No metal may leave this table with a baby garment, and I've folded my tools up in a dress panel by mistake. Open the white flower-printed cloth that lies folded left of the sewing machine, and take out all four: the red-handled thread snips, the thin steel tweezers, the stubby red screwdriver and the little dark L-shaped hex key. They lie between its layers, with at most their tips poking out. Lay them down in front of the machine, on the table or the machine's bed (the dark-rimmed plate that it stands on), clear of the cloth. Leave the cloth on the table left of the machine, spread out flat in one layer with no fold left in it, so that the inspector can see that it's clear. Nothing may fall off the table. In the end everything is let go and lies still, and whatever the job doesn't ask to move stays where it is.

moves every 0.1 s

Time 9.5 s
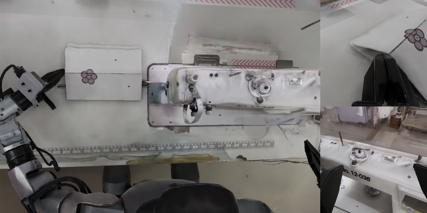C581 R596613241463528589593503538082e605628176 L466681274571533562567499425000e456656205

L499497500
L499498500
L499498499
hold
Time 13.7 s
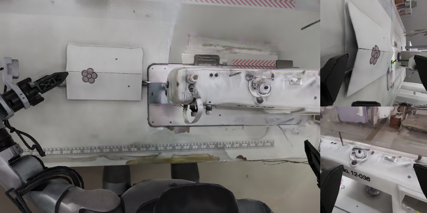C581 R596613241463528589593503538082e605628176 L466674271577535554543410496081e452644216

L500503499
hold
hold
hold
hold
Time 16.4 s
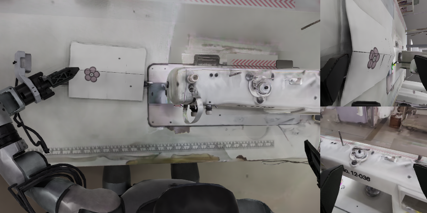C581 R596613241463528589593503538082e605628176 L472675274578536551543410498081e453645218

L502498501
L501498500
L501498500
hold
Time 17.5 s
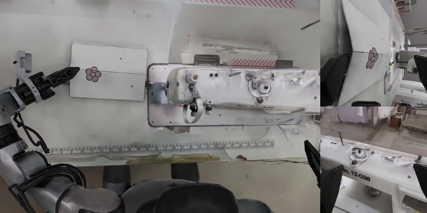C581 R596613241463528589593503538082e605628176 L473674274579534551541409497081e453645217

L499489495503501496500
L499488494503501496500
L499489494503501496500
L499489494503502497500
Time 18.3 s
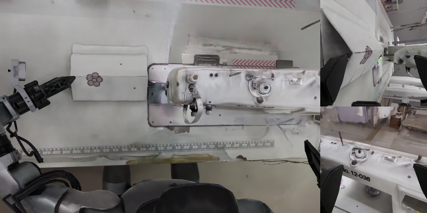C581 R596613241463528589593503538082e605628176 L473667268583523550532406491081e450644212

L499492498
hold
hold
hold
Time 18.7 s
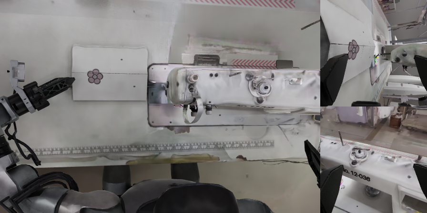C581 R596613241463528589593503538082e605628176 L473666267584521549530405489081e450642212

hold
hold
hold
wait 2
L500504503500498508496
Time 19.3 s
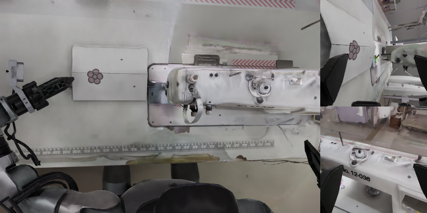C581 R596613241463528589593503538082e605628176 L473666268584522550531405489081e450642212

L499507506501496516500
L500506508502496521491
L501505509503496521492
L501505509503496522490
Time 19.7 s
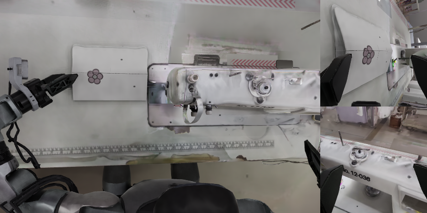C581 R596613241463528589593503538082e605628176 L472669270573541554554417491071e449643209

L500507508503495522493
L499506509503495522490
L499506509503495522492
L498506509503495522490
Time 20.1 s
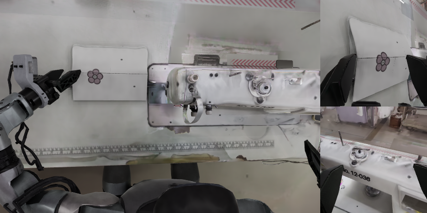C581 R596613241463528589593503538082e605628176 L472672273557557559575435491060e450645207

L499507508503495522493
L499505505502496515495
L499505504502497513492
L498506504501497514493
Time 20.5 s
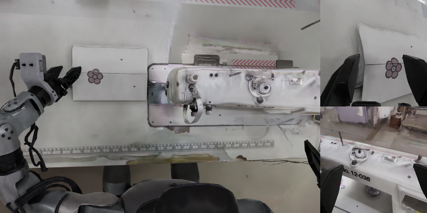C581 R596613241463528589593503538082e605628176 L471673275542565564587451493051e451647207

L499507504501497514500
L500507504500497513493
L500505505501497512493e507511506
L501505505501497512500e508512507
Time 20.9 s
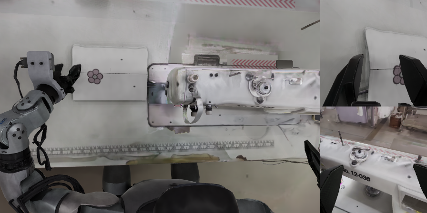C581 R596613241463528589593503538082e605628176 L471675277529570565593465495044e452649208

L499505503501497511500
L496504503501497512493
L498505503501498512493
L499505504501497512500
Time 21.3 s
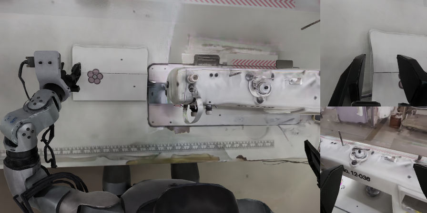C581 R596613241463528589593503538082e605628176 L471676278518572567597477498038e453651209

L499505504501497512500
L499505504501497512493
L499505504501497513493e508509507
L499505504501497513500e509510507
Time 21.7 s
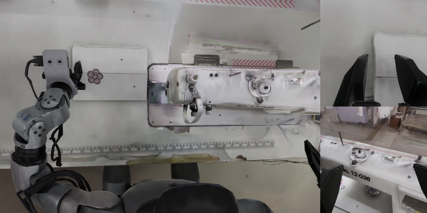C581 R596613241463528589593503538082e605628176 L471678280507573568600490500032e455653211

L499505504501498512500
L497503502501499509500
L499502501500499505500
hold
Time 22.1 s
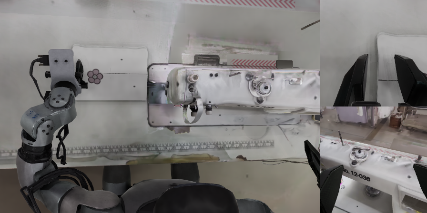C581 R596613241463528589593503538082e605628176 L470679281499572569600500502032e456654212

hold
hold
hold
hold
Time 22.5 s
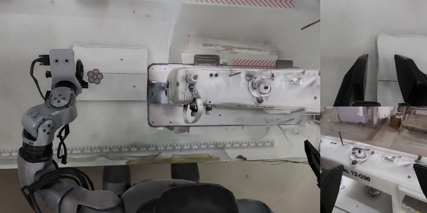C581 R596613241463528589593503538082e605628176 L471679280499573569600500502032e457655213

hold
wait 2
L500502501
L500504501
L500506501
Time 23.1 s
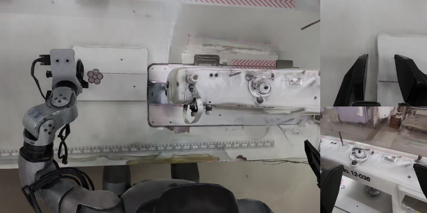C581 R596613241463528589593503538082e605628176 L471679281498572569600500502032e457655213

L500507501
L499507500
L499508500
L499508500
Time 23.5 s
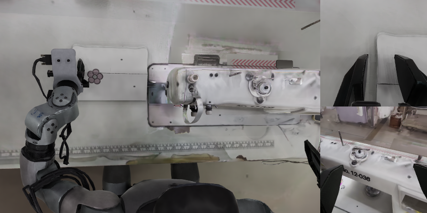C581 R596613241463528589593503538082e605628176 L471681281498572569600500502032e457655212

L499508500
L499508499
L499508499
L499508499
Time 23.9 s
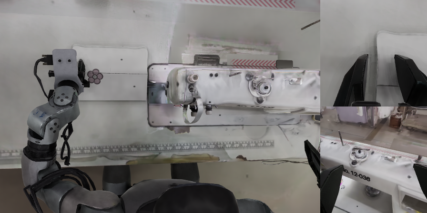C581 R596613241463528589593503538082e605628176 L471683282499572569600500502032e458656212

L499508500
L499506499500500500469
L499504499500500499469
L499503499500500500482
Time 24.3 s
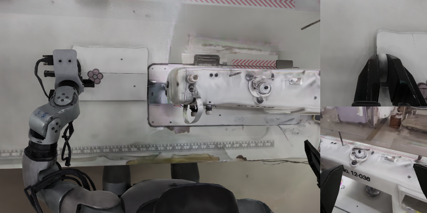C581 R596613241463528589593503538082e605628176 L471684282499572570600500502009e458657212

L499502499499500500492
L499502499499499500492
L499502499499499500492
hold
hold
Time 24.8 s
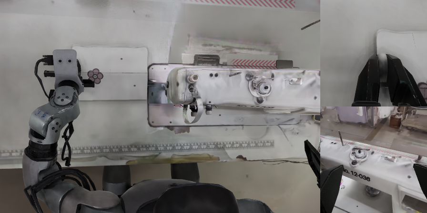C581 R596613241463528589593503538082e605628176 L471684282499572569600500502009e458657211

hold
hold
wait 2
L495496498503501500492
L489493497506501500492
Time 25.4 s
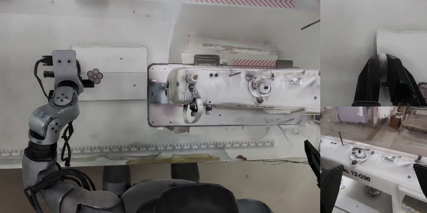C581 R596613241463528589593503538082e605628176 L470685281499572570600499502009e457656210

L482486495512501501492
L478479496517500502492
L479470493522500502492
L481462492526501502492
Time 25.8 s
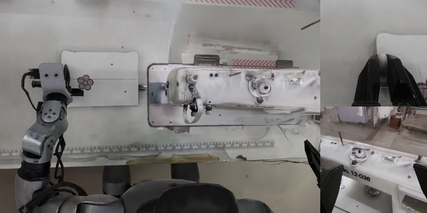C581 R596613241463528589593503538082e605628176 L464681277499560580600499502009e455655198

L488459487526501503492
L495459483524501503492
L500469489517501502492
L500480497510501502492
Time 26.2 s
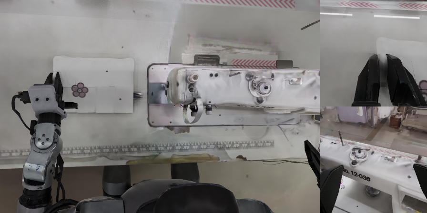C581 R596613241463528589593503538082e605628176 L462672272499542591600499501009e457655186

L500489502505501502492
L499495500
L499496500
L499497500
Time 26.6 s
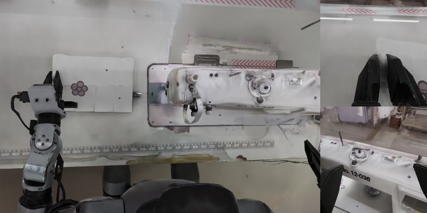C581 R596613241463528589593503538082e605628176 L462670272499539592600500501009e457655185

L499497500
hold
hold
hold
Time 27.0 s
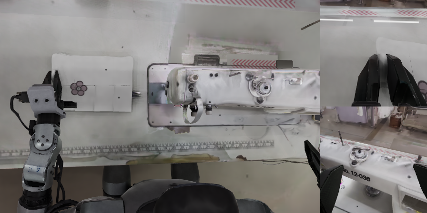C581 R596613241463528589593503538082e605628176 L462670272499539592600500501009e457655185

hold
L500503503491500499492
L499505506483501499492
L499512506477501498492
L498518503475499498492
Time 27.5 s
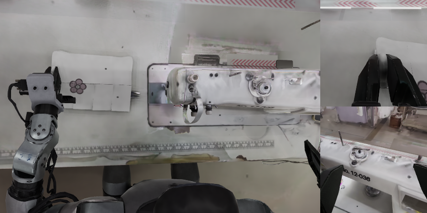C581 R596613241463528589593503538082e605628176 L461670275500553585600501499009e452651194

L499522499474499497492
L501523497473500497492
L501523493472500497492
L502522490472500497492
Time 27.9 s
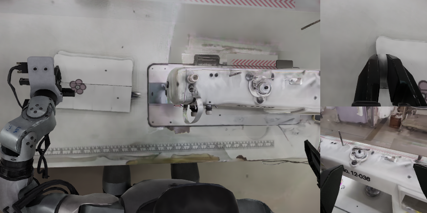C581 R596613241463528589593503538082e605628176 L461676275500575566600501500009e450645205

L501517486480500498492
L502512483489500498492
L501505487496500499492
L501496492
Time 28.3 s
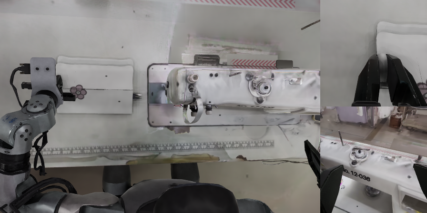C581 R596613241463528589593503538082e605628176 L461680270500583555600499500009e449643207

L501493495502500500492
L501493494e500503494
L501492496
L501493496
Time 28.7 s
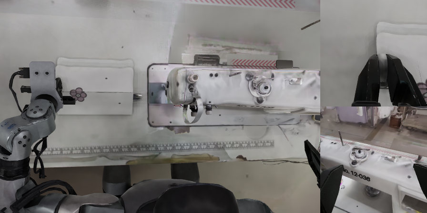C581 R596613241463528589593503538082e605628176 L461678268500583556600500501009e449644204

L501495495
L501490491505501500492
L501485486509501500492
L501486490508500500492
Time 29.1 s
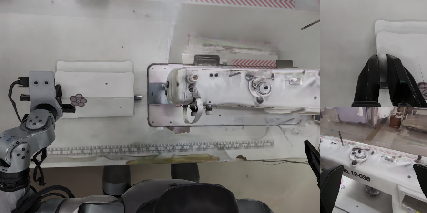C581 R596613241463528589593503538082e605628176 L461677264500581559600499500009e449645200

L500488499506500500492
L500494503
L500498501
hold
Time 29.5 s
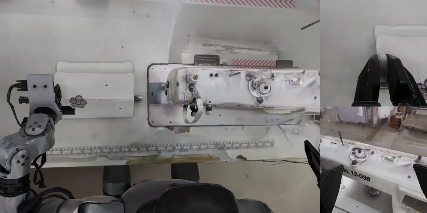C581 R596613241463528589593503538082e605628176 L461674264500578563600500500009e449645198

hold
hold
hold
L497491492508500501492
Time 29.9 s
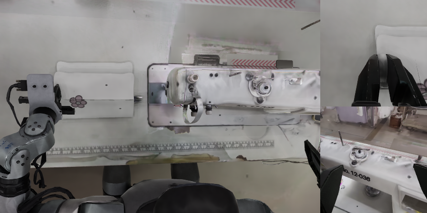C581 R596613241463528589593503538082e605628176 L461674264501577563600499500009e450646197

L495483484517499501492
L493481482519499502492
L492481486517499505492e515510465
L492485487513500505492e513503468
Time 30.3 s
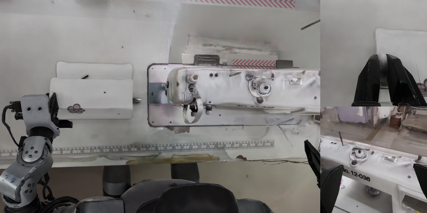C581 R596613241463528589593503538082e605628176 L460670258501566576600497501009e454653188

L494487487513500504492
L496489493511500502492
L495493490508500503492
L496496488507501503492
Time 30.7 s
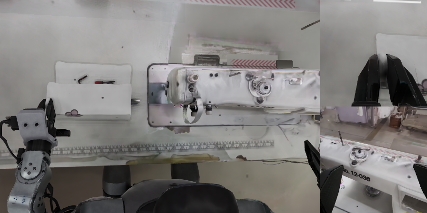C581 R596613241463528589593503538082e605628176 L459667254501555584600498501009e460654177

L495498484507500502492
L496497484508500503492
L497497488507500503492e519492475
L499500488505500503492e517490477
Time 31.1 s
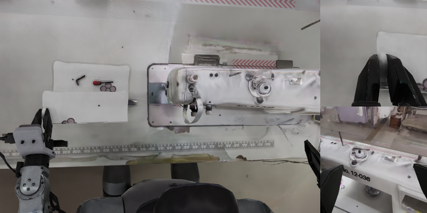C581 R596613241463528589593503538082e605628176 L457666249499547588600499502009e468654168

L502503488503502502492
L502506485
L502506484
L502505489
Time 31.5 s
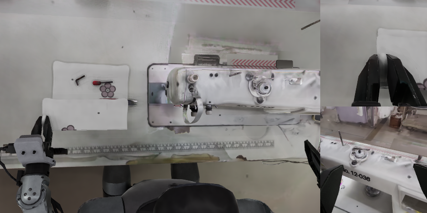C581 R596613241463528589593503538082e605628176 L457667245499545589600499502009e473652163

L502509490
L503512491e511492490
L502517488e514491489
L503515491
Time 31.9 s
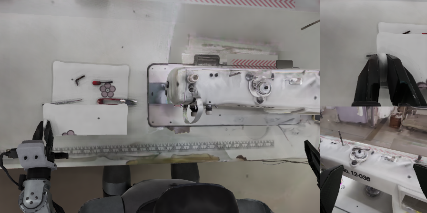C581 R596613241463528589593503538082e605628176 L457671242499544590600500501009e477650160

L503515494
L503515496
L503516496
L503514497498500499492
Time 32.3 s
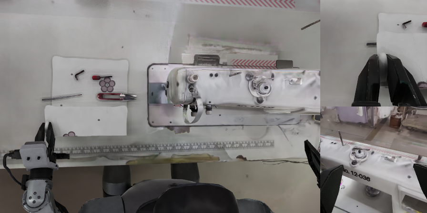C581 R596613241463528589593503538082e605628176 L457675240498545589600500502009e479651159

L503512498e498496498
L503510500e496496498
L503509501
L502509501
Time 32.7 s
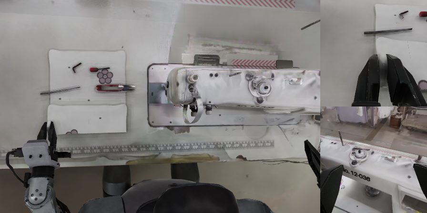C581 R596613241463528589593503538082e605628176 L457678241499545589600499502009e479651159

L502508501
L503508501
L503507501
L503506501
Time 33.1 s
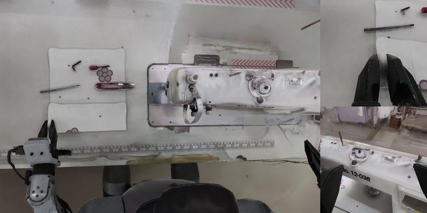C581 R596613241463528589593503538082e605628176 L457680242499545589600499502009e479652160

L503506501
L503505502
L503505502
L503505503
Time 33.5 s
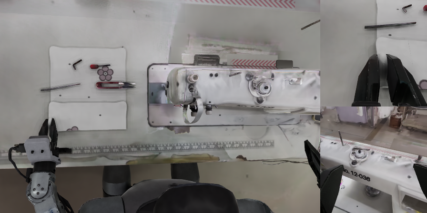C581 R596613241463528589593503538082e605628176 L457682243499545589600499502009e479653161

L503505503e495498501
L503505503e494498501
L504505503
L504505502
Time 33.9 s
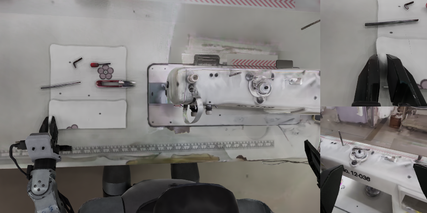C581 R596613241463528589593503538082e605628176 L457683244498546589600500502009e477653162

L504503501
L503502500
L503501499
L503501499
L503501499
L503501499
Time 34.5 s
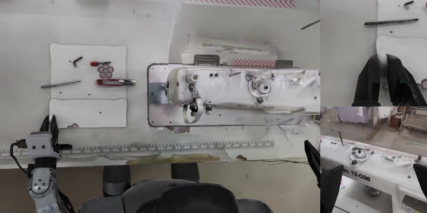C581 R596613241463528589593503538082e605628176 L457684245499546589600499502009e477654162

L503500499
L502500499
hold
hold
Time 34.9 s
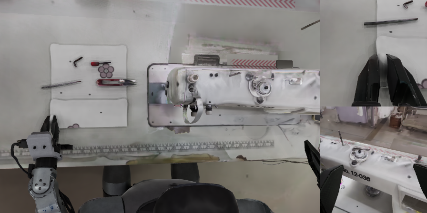C581 R596613241463528589593503538082e605628176 L457684244499546589600499502009e477654162

hold
L504505498
L508509496
L507509496
L508508496
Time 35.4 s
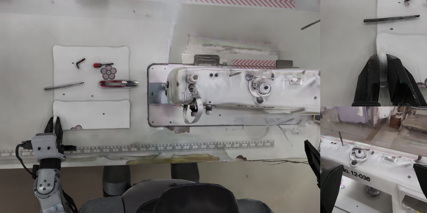C581 R596613241463528589593503538082e605628176 L459686243499546589600500502009e479654161

L509506496
L508504497499500500516
L504502499500500500516
L502501500499500500513
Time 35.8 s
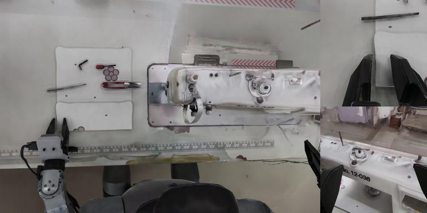C581 R596613241463528589593503538082e605628176 L462687243499546589600500501022e480653161

hold
hold
hold
hold
L502481504500509500500
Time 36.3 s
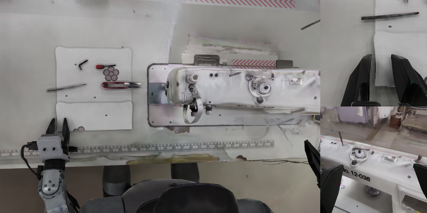C581 R596613241463528589593503538082e605628176 L462687243500547588600500500023e479653161

L503461508500517500500
L506447514501523499500
L508446517501523498500
L505465511501514498500
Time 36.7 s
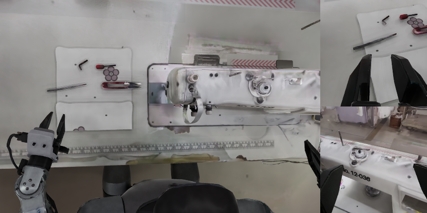C581 R596613241463528589593503538082e605628176 L464673246520548586597501477023e467647163

L501481505501506498500
L498494501
L498496502
L498498502
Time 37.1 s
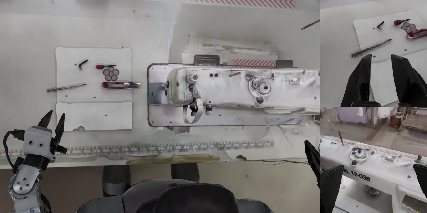C581 R596613241463528589593503538082e605628176 L465669247526547584596500471023e465646165

L498498502
L498498501
L498499500
L499499500
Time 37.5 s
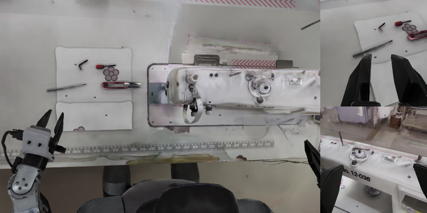C581 R596613241463528589593503538082e605628176 L464669248525547585596500472023e464646165

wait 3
L502500502e500501501
L508501505501503497500e498503504
L516502509502507494500e495505508
L525503512503512491500e492508513
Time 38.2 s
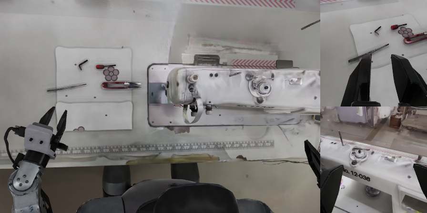C581 R596613241463528589593503538082e605628176 L467668250531544584594497467023e463647167

L533503515503517488500e489510518
L540504516503520487500e487511523
L545505515503524486500e486510527
L549505512502526486500e486509530
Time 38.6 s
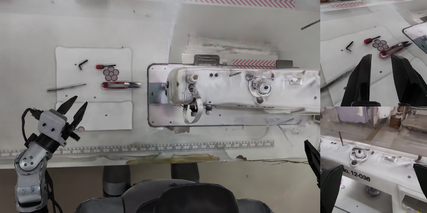C581 R596613241463528589593503538082e605628176 L481668256557533575582487444023e459651176

L550505509501528487500e485507534
L549506504500530489500e486504536
L545508500499531492500e487501538
L540511496498530495500e488497538
